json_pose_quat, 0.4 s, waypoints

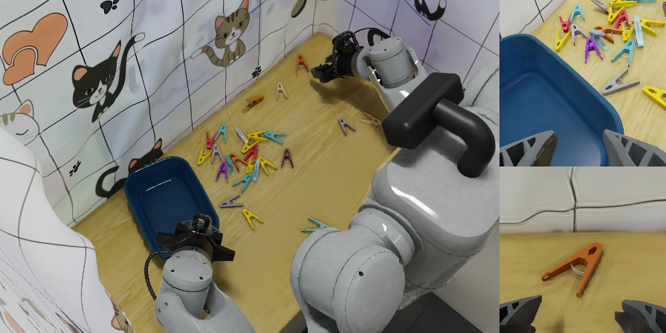R 452 -344 55, 77 -4 -64, -5 -100 1, 52. L 312 212 121, 51 -56 -66, -82 -54 -17, 30. Camera -70 456 1102, 36 -36 -86, -71 -70 0
{"right": {"position": [0.452, -0.344, 0.055], "rotation": [0.014, 0.905, -0.022, 0.426], "gripper": 0.052}, "left": {"position": [0.312, 0.212, 0.121], "rotation": [0.124, 0.783, -0.463, 0.396], "gripper": 0.030}}

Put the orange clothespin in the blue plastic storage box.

{"right": {"position": [0.463, -0.344, 0.048], "rotation": [0.024, 0.908, -0.046, 0.416]}, "left": {"position": [0.309, 0.296, 0.138], "rotation": [0.077, 0.869, -0.205, 0.443]}}
